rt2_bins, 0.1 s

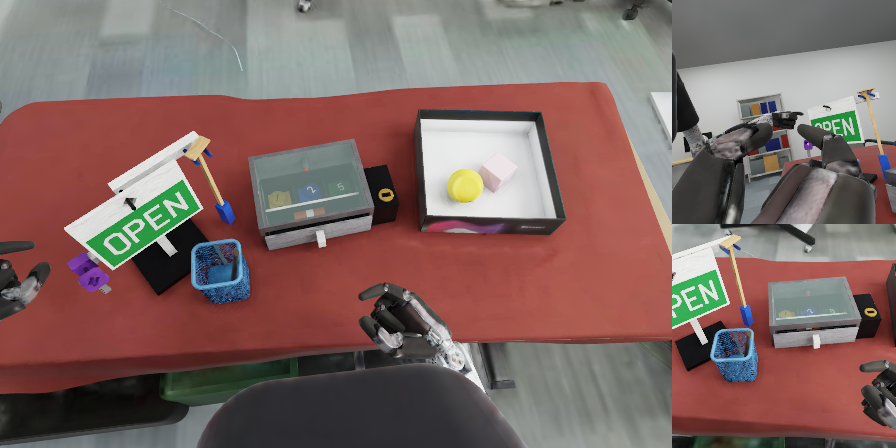R 260 -68 194, 21 86 47, 97 -14 -19, 25, tips 19 15 141, 21 65 145, 4 36 88, -12 31 84, -31 31 83. L 385 352 241, 56 -83 1, 83 56 3, 29, tips 14 18 140, 13 70 146, 15 37 84, 30 31 80, 47 27 75. Camera 98 -6 766, 46 -7 -89, -16 -99 -1

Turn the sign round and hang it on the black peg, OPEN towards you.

1 128 128 128 128 128 128 175 128 128 128 128 128 128 128 128 128 128 128 128 128 128 128 128 128 128 128 128 128 168 128 128 128 128 128 128 128 128 128 128 128 128 128 128 128
